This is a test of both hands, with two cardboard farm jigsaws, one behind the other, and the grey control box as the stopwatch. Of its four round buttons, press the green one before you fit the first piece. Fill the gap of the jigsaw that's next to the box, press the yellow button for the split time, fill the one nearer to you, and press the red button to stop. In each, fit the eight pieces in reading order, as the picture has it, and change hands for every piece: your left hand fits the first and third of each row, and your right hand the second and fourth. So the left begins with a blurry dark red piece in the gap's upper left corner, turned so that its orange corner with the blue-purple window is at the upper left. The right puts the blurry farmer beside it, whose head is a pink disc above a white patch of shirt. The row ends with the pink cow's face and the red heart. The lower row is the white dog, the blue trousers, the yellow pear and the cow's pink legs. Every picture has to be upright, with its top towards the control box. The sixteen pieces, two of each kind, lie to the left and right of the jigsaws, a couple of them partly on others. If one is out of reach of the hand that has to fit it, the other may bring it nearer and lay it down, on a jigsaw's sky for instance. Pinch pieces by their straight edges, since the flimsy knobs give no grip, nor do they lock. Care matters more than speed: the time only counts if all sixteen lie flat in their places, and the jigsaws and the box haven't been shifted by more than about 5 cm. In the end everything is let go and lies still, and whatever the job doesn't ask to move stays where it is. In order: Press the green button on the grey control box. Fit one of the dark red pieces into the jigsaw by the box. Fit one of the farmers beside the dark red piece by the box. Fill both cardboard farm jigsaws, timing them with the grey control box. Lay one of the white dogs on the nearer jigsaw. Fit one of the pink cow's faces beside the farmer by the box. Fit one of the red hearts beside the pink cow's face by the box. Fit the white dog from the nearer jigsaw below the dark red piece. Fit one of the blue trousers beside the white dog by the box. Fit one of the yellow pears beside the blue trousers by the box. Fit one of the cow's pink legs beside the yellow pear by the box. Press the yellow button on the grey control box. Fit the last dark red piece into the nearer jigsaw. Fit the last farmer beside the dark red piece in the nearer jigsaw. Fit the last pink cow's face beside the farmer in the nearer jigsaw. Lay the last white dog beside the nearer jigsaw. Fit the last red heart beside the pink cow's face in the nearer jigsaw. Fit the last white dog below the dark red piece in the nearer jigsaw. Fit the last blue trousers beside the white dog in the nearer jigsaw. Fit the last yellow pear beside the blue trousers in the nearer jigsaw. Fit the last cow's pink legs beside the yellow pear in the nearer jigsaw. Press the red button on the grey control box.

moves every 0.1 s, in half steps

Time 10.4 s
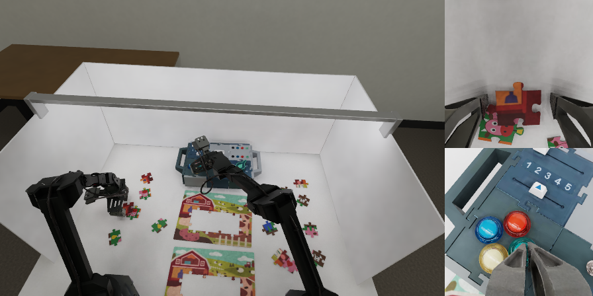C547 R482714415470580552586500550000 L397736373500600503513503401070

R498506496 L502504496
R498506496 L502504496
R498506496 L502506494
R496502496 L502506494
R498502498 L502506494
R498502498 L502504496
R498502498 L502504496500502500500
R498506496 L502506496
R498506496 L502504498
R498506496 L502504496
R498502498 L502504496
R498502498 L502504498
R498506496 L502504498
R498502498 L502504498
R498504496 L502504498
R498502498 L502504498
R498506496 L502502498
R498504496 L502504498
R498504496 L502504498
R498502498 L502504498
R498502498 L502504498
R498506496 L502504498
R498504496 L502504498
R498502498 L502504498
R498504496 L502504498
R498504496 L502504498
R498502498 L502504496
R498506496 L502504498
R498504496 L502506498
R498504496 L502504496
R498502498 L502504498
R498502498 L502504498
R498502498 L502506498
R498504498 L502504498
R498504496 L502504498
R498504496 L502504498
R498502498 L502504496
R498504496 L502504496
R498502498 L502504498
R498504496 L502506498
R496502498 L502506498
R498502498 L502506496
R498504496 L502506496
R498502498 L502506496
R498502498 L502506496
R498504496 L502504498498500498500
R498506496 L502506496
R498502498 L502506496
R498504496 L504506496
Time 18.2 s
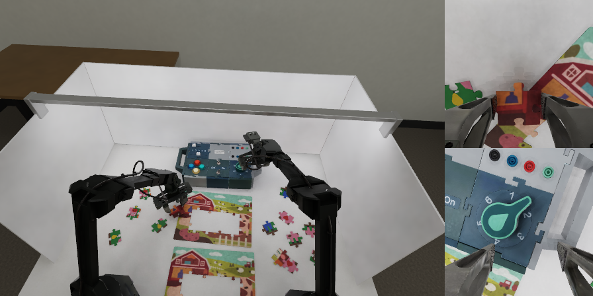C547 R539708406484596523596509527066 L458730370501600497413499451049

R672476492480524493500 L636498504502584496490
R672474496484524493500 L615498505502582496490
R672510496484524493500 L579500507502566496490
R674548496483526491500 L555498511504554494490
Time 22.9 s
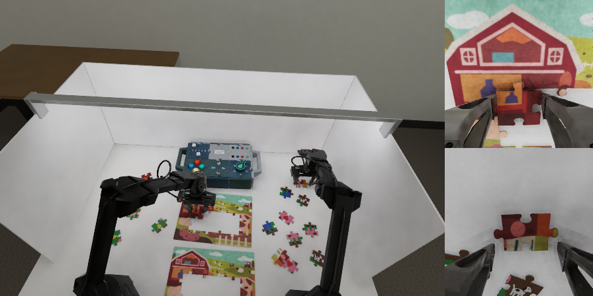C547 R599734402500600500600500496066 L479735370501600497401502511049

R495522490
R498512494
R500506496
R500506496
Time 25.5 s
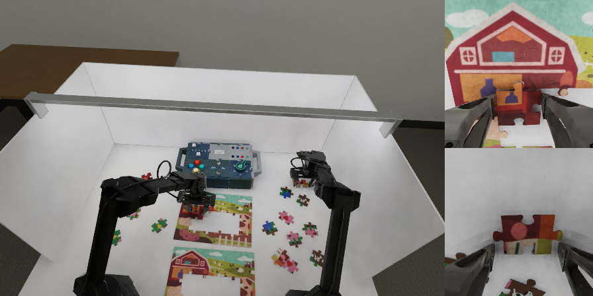C547 R599736401500600499600500496066 L479735370501600497401501511049

R500506498
R502506498
R500504498
R502506498
R500506498
R500506498
R500506498
R500506498
R500504498
R500504498
R500506498
R500506496
R500504498
R498506496
R498506496
R500506496
R500506496500502498500
R500506496
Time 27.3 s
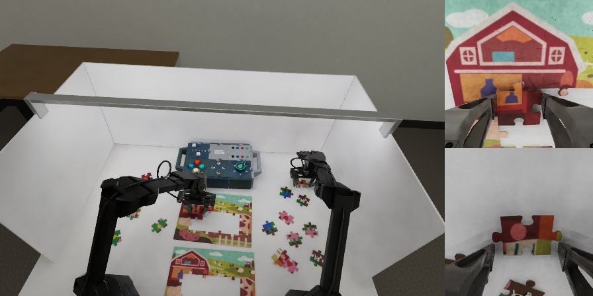C547 R599736402500600499600500496066 L479735370501600497401501511049

R500506496
R500506498
R500506498
R500506496
R500506498
R502506498
R500506496
R500506498
R502506496
R502506496
R500504498
R500506498
R500506498
R500506496
R502504498
R502506498
R500506496
R500504496 L500500502500502500514
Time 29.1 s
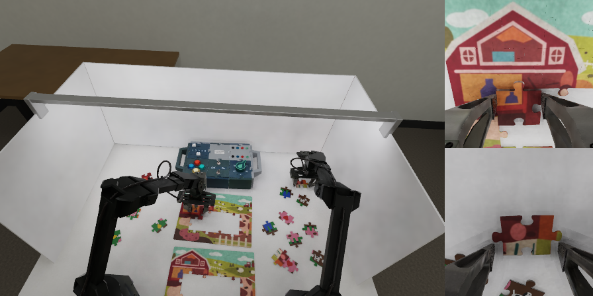C547 R599736402500600499600500496066 L479735370501600497401501511049

R500502498 L500500500500502500507
R500502498498500496474
R500502498498500498474
R500502498498500498484
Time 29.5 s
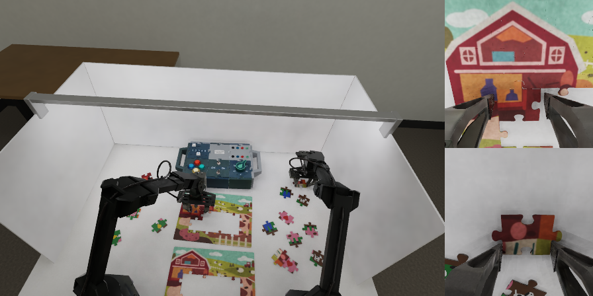C547 R599736402501600499600499497049 L479735370501600497401501511056

R502502498498502500491
R504502498500502500491
R504502498500500498491
R502492498 L500488500
R502478498 L500476500
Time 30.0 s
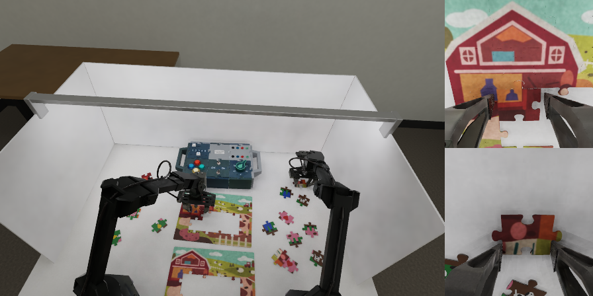C547 R599736402502600499600498497049 L478735369501600497401501511056

R488468493 L490462501500486500511
R473458488 L482450503502472500510
R437452480502502500490 L460452504502444500507
R400448476 L442458503502424502500
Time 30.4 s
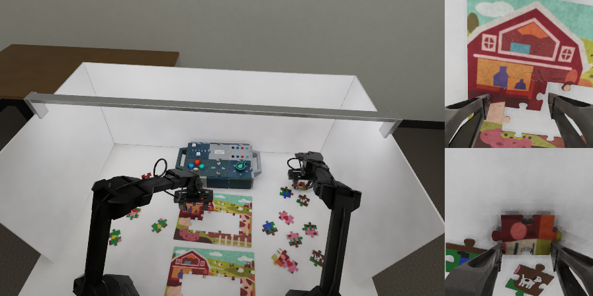C547 R594733397502600495600498494049 L474730369501600496401500489065

R368424468506498500490 L422468503502404502500
R354400462508498502490 L414474501504394502500
R349416457506498502490 L410482499504388502500
R351448455506500502490 L410486499504388502500
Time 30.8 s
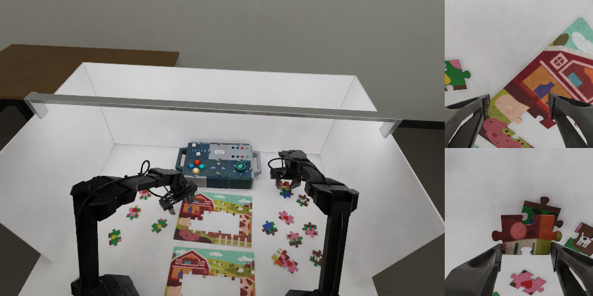C547 R570723389502600497600498493049 L459727368501600498428499430066

R353476449 L410490497504388502500
R351480449 L408492497504388502500
R351512449506498502490 L408492495502388502500
R351544449 L408494495502388502500
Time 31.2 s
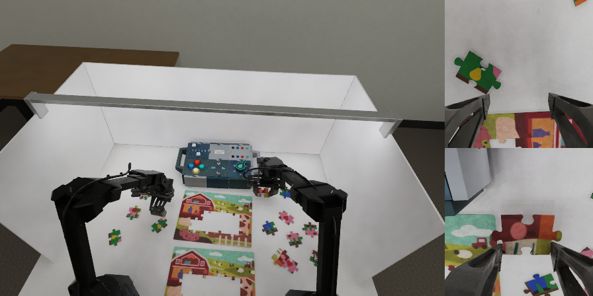C547 R545724380502600498600498491049 L443726367501600500491500400066

R353536447504500502490 L408494495502388502500
R352520443 L409496493502388502500
R354506440 L409496491500386502500
R352502439500500500490 L409498493500386502500
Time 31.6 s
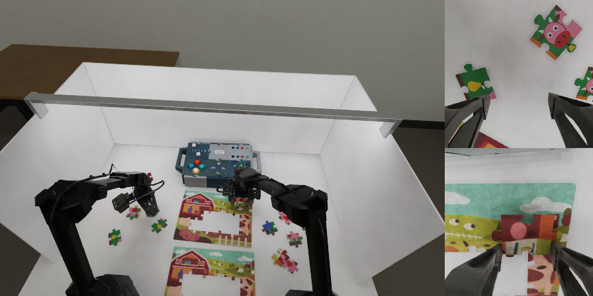C547 R523728373501600499599499490049 L429726366500600501552501414066

R356504440 L409500491500390502500
R359500446 L411504491502392500500
R377500457500498502490 L425508490500410500500
R400504464 L439514492500426500500
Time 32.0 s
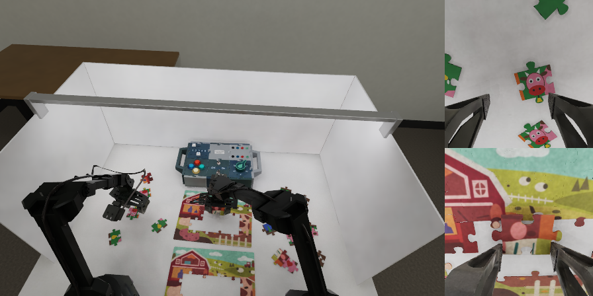C547 R498729362502600498599498489049 L413727365499600502595502469066

R430506476 L459518492500450500500
R453506485 L473526490498466500500
R472506494502502502490 L487528489496482500500
R482508499 L493526488496492500500
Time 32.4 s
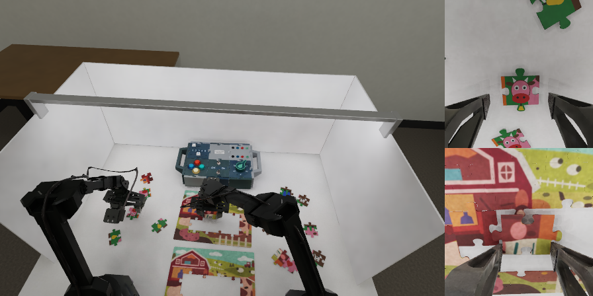C547 R492731360502600498599498488049 L410730365498600504599502487066

R488510501 L497522490
R488510501 L497518490
R488506501 L497514490
R488502501 L497510490
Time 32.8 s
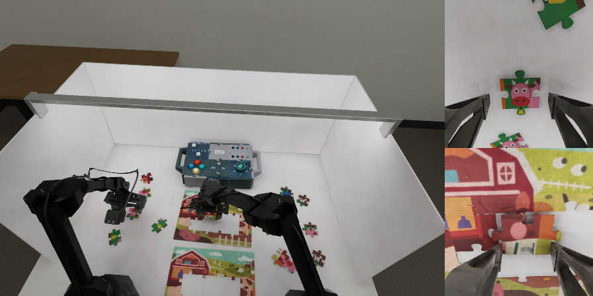C547 R492733360502600498599498487049 L410732365498600504599502487066

R488498501 L497508490
R488496501 L497506490
R488496501 L497506490
R488496501 L497506490
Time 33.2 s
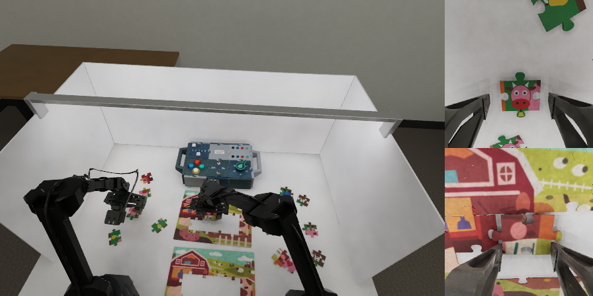C547 R492734360502600498599498487049 L409732364498600503599502487066

R488496501 L498504494
R492496498
R494496498
hold
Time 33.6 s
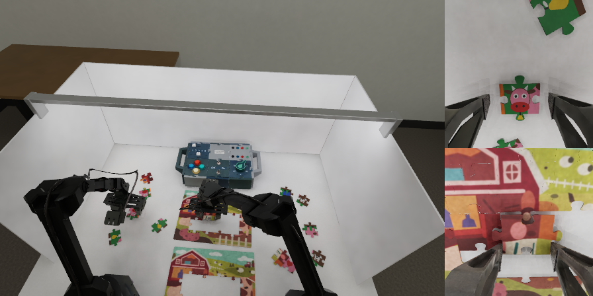C547 R491733359501600499599499488049 L409733363498600502599502488066

hold
hold
R500504500500496500490 L500508500
R500512498500492500490 L500518496
R500512498500492500490 L500520496
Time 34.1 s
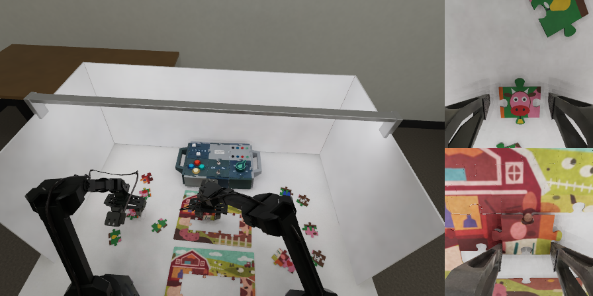C547 R491734360501600499599499490049 L409734363498600502599502488066

R502512498 L500518496
R502508498 L500512500
R504506496 L500510500
R504506496 L500506500
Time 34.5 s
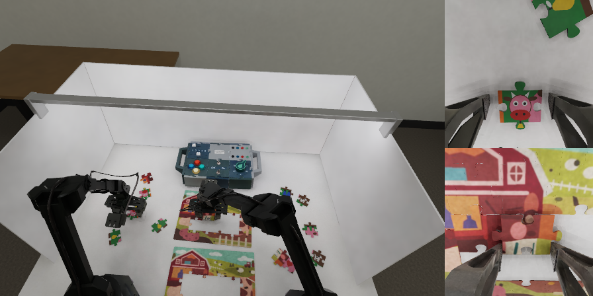C547 R490734360501600499600499491049 L409736363498600502599502488066

R504506496 L500506500
R504506496 L500506500
R504504496 L500506500
L500506500
L500506500
L500506500
L500506500
L500506498
L500506500
L500506500
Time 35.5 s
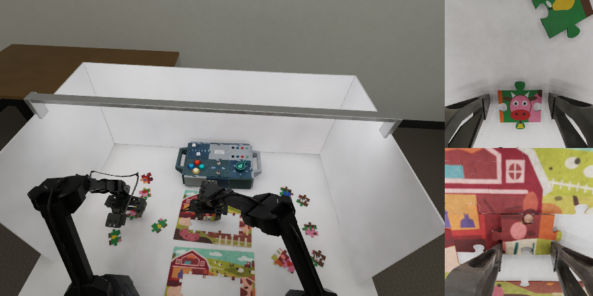C547 R491735359501600499600499492049 L409736363498600502599502488066

L500506500
L500506500
L500506500
L500506500
L500506500
L500506500
L500506500
L500506500
L500506500
L500506500
L500506500
L500506500
R500500502500500500514 L500504500500500502500
R500500500500500500507 L500502500
L500502500500502504473
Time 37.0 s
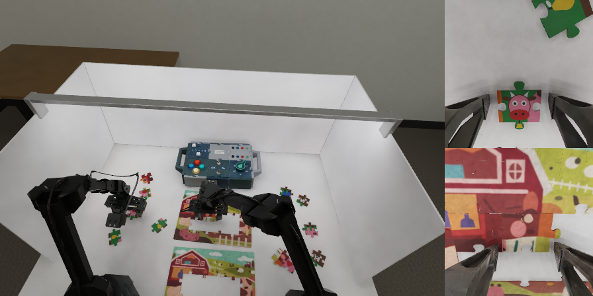C547 R491735359501600499600499492057 L409736363497600502599503489061

L502502500500502502473
L504502500500502500484
L504502498500502500491
L506502500500502500491
L504502498500502500491
R500486500 L502490500
R500474500 L502480500
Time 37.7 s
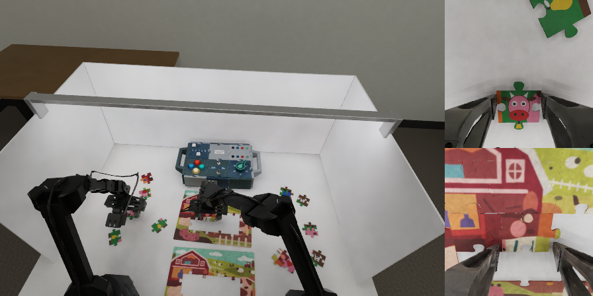C547 R491735359501600498600498492056 L409736363497600502599503489049

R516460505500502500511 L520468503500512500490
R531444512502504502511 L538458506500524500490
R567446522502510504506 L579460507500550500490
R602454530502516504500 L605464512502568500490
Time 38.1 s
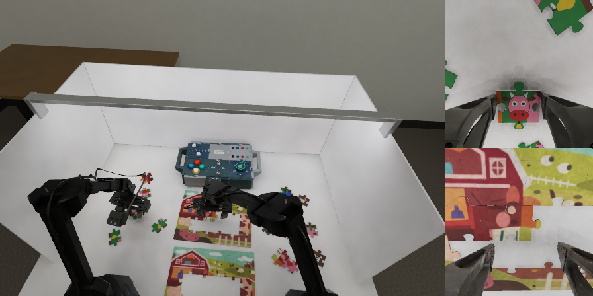C547 R497729359502600497600498491066 L416732361497600499595503470049

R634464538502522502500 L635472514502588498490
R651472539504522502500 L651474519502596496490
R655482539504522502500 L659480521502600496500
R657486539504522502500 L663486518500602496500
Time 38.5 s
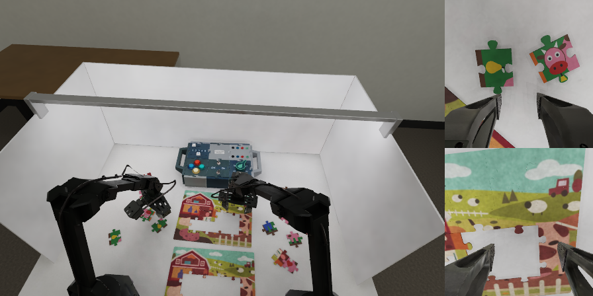C547 R519727364501600498598498480066 L438729363498600500568501427039

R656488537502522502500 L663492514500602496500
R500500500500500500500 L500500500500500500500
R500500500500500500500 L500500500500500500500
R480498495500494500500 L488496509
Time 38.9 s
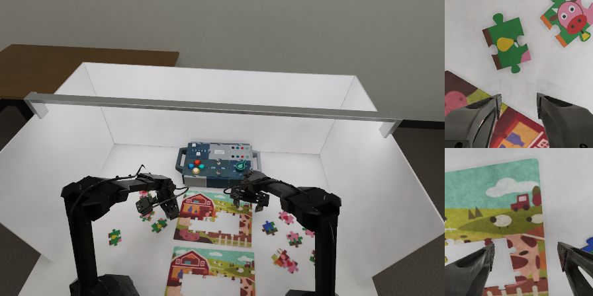C547 R531726366501600497597498476066 L449731363498600498547499412039

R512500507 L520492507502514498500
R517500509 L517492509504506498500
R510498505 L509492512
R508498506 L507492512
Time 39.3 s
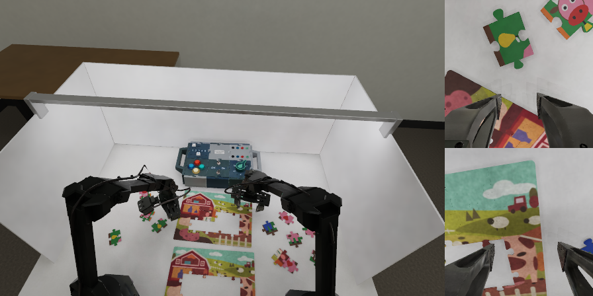C547 R532726366501600497597498476066 L451730362498600498542499409039

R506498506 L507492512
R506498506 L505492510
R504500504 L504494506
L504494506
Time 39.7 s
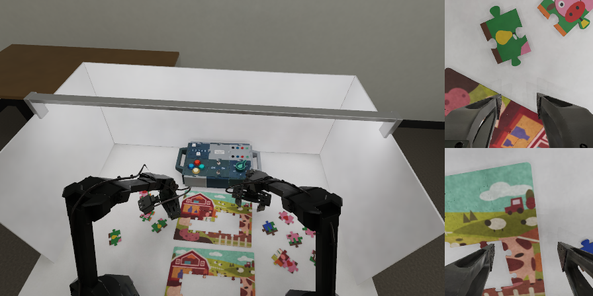C547 R532726367501600497597498475066 L452730363499600499541499409039

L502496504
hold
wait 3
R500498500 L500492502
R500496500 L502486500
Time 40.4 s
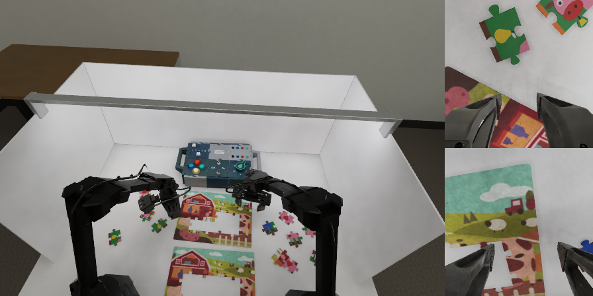C547 R532726367501600497597498475066 L452729364499600499541500409039

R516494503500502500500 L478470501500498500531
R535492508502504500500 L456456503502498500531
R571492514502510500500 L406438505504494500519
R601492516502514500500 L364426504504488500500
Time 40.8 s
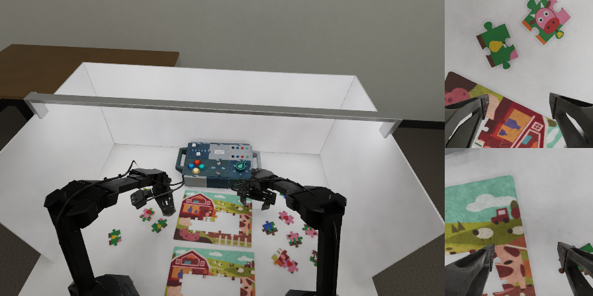C547 R540726369501600498596498472066 L444720365500600502540502409068

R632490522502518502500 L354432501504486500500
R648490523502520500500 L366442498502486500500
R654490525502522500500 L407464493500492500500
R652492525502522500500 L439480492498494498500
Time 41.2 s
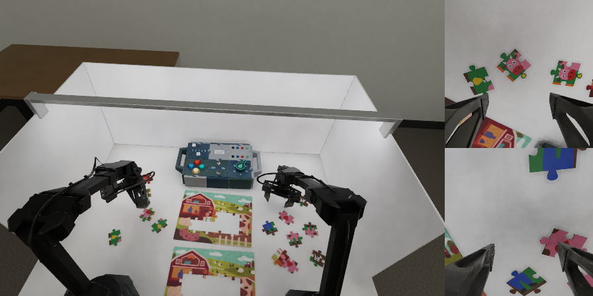C547 R566726373501600498592499461066 L423709367500600505546505411069

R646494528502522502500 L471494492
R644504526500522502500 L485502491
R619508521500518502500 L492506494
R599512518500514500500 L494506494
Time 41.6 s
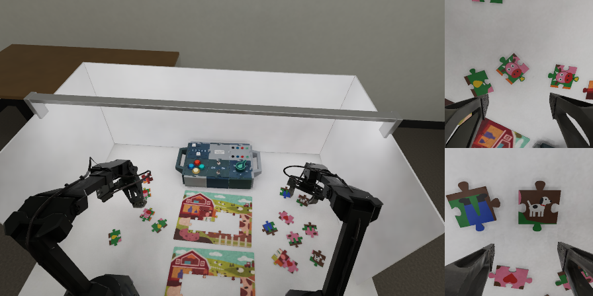C547 R591726378500600499586499450066 L422708367501600505546504411069

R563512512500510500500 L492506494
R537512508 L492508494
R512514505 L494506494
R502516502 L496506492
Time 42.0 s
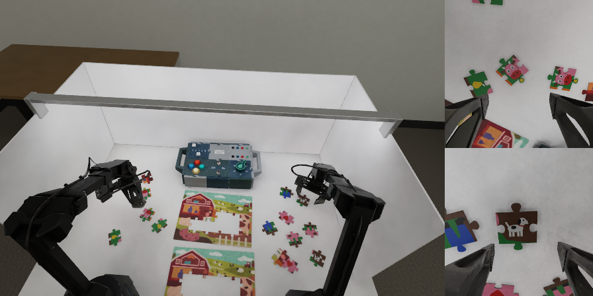C547 R597728379500600499585499447066 L421708366501600505547504412069

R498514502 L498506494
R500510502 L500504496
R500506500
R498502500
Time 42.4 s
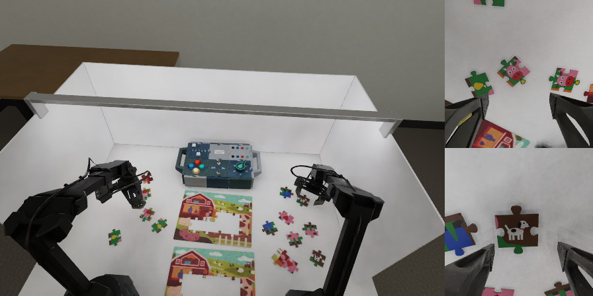C547 R597730379500600499585499447066 L421709366501600504547504412069

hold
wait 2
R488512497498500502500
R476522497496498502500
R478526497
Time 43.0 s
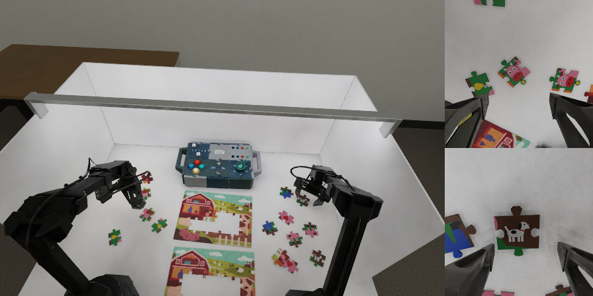C547 R597732379500600498585499447066 L421709366501600504547503412069

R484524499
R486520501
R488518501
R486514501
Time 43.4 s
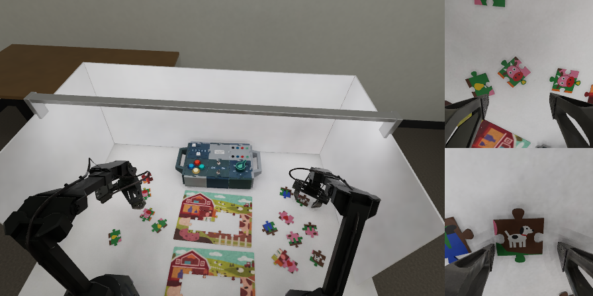C547 R596735379500600498585499447066 L421709366500600504547503412069

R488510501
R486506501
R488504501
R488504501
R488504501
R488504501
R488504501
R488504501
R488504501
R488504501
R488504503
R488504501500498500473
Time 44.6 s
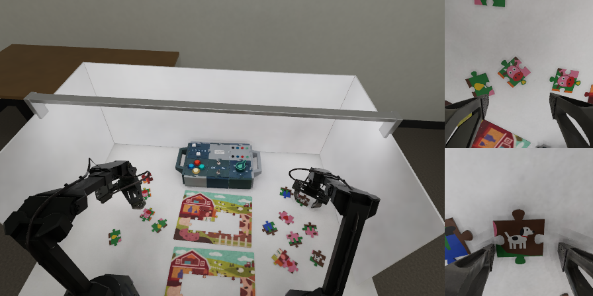C547 R596736379499600498585500447061 L421709366500600504547503412069

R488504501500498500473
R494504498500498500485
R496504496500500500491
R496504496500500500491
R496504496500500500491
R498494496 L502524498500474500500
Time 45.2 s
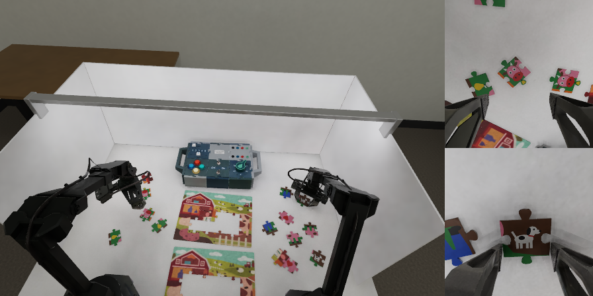C547 R595736379500600499585500448050 L421709366500600504549503413069

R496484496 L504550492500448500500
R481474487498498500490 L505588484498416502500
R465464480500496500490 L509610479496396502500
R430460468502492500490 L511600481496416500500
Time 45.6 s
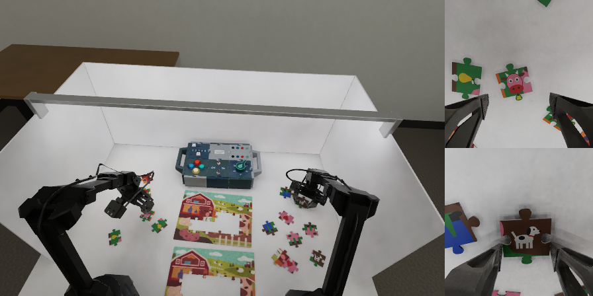C547 R591734376499600497586499448050 L422724363498600503587503450069

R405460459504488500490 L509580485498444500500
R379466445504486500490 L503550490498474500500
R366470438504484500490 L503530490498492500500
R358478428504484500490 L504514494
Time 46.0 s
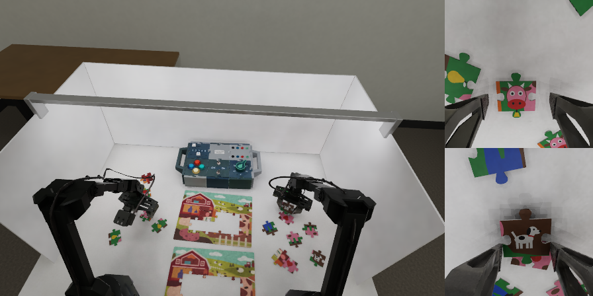C547 R570731366499600497589499455050 L422732362498600503594503466069

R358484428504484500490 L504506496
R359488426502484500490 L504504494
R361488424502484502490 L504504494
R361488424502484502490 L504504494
